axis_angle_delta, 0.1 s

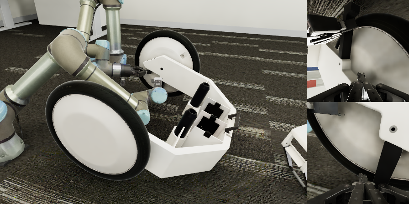R 472 283 73, -34 85 -39, 93 36 -2, 0. L 426 283 198, 80 58 -16, -59 81 -2, 0. Camera 888 -900 707, -30 82 -49, 94 35 0

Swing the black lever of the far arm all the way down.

right position: 0.4 -0.1 0.3; rotation: 0.61 -0.26 -0.75 0.2
left position: 0.1 -0.1 0.0; rotation: -0.56 -0.51 -0.65 0.3
